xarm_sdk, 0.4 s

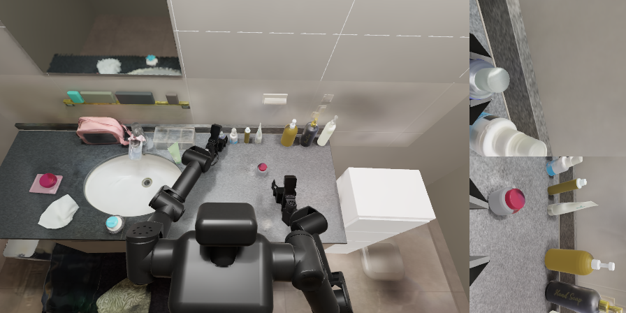R 382 -241 139, 84 3 -54, 3 -100 0, 51. L 684 54 41, 81 -23 -54, -28 -96 0, 35. Camera -96 -19 1235, 48 0 -87, 3 -100 2
right.set_servo_cartesian([382.1, -241.3, 139.2, 179.7, -57.0, 2.1])
right.set_gripper_position(409)
left.set_servo_cartesian([684.4, 54.0, 41.1, -180.0, -57.3, -16.3])
left.set_gripper_position(280)

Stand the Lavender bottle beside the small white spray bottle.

right.set_servo_cartesian([382.1, -241.1, 139.0, 179.7, -57.0, 2.1])
right.set_gripper_position(408)
left.set_servo_cartesian([687.3, 56.0, 35.8, -178.9, -57.1, -17.1])
left.set_gripper_position(385)
